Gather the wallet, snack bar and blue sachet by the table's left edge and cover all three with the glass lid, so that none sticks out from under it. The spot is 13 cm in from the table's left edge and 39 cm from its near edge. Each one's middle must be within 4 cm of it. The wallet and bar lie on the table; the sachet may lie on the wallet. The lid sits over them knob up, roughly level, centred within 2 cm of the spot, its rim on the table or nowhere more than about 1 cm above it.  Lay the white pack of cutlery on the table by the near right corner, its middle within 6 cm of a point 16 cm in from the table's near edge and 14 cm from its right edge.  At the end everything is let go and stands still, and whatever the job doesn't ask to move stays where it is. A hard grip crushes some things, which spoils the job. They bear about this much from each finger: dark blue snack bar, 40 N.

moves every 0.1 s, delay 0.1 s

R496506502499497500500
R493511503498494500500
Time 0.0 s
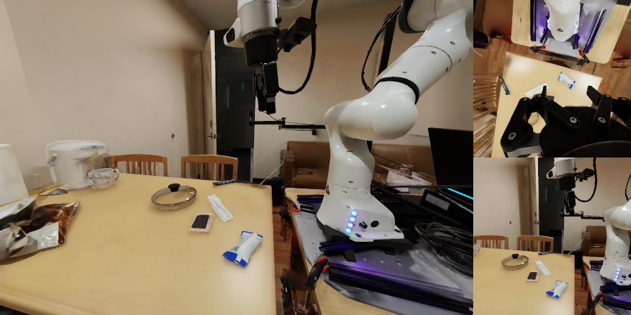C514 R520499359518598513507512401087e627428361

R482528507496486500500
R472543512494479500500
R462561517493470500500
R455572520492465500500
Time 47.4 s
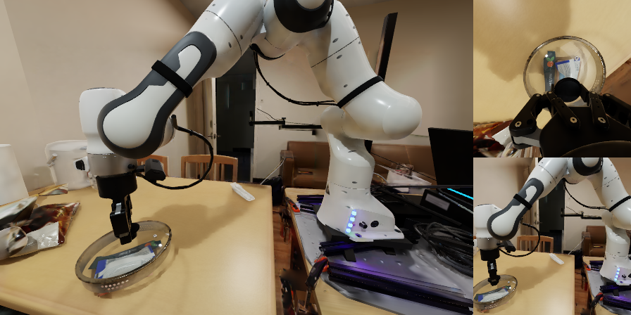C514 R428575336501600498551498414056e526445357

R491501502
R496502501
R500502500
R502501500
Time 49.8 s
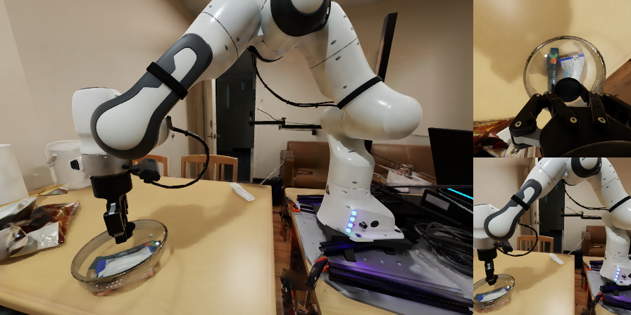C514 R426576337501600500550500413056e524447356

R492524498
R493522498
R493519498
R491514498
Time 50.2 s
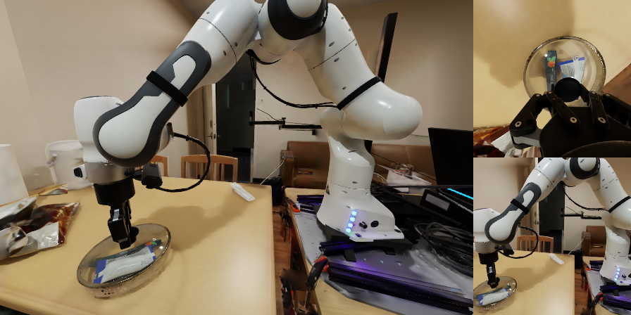C514 R427580337503600500550499413056e523449356

R491512498
R490510498
R490509498500500503490
R490508498500500503490
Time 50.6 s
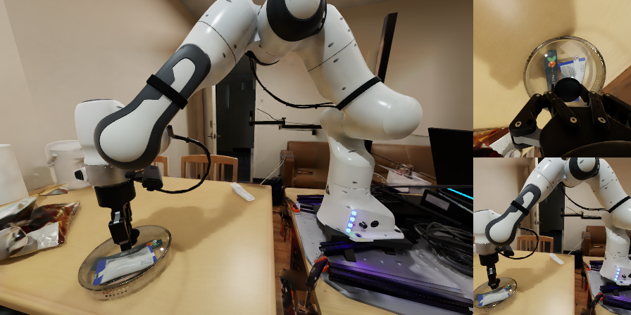C514 R427581337503600500550499413056e523449356

R490508498500500503490
R491508499
R493506499
R494503500
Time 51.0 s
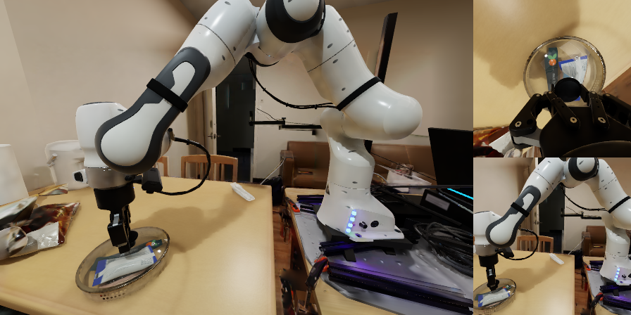C514 R426583337501600500550500413056e522450356

R496500500
R497499500
hold
hold
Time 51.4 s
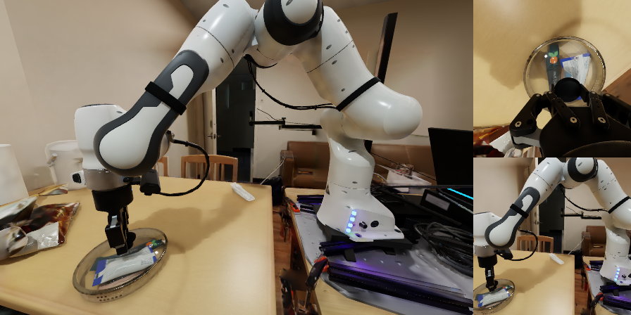C514 R425583337500600500550500413056e521451356

hold
R502500501
R502500501
R502500501
R502500501
R502500501
R502500501
R502500501
R502500501
R502500501
R502500501
R502500501
R502499501500500500524
R502499500500500500524
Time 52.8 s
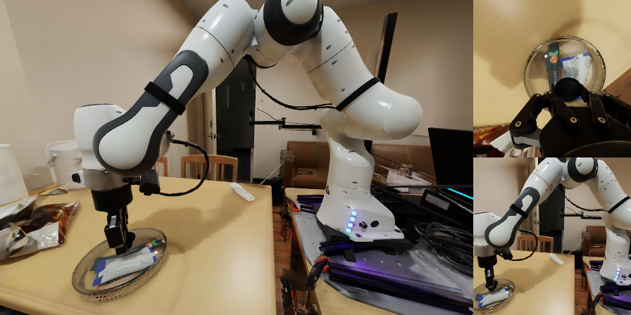C514 R424583336500600500550500413056e521451356

R502499500500500500524
R502499500500500500515
R502493499500500499513
R503487499500500499507
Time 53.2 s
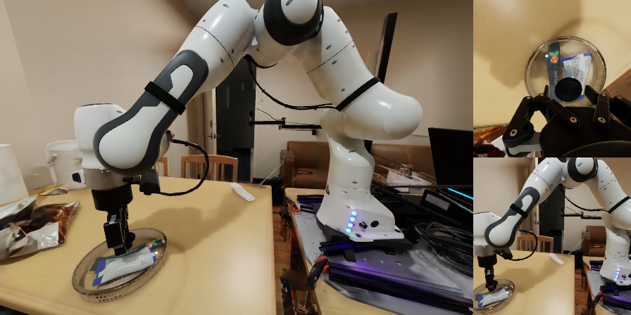C514 R424583337500600501550501413080e522451356

R503470499500500499507
R502455499
R502448499
R503447498
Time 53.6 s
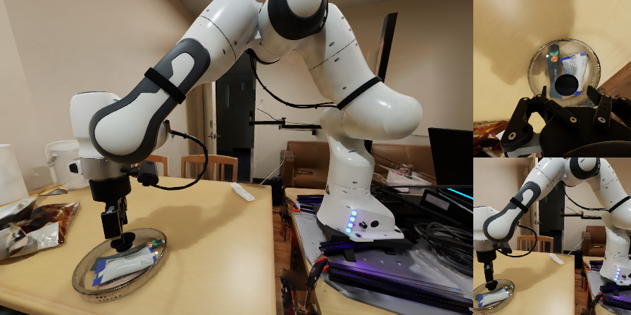C514 R424575337500600501550501413087e524448356

R504459498
R504472497
R504488497
R504498496
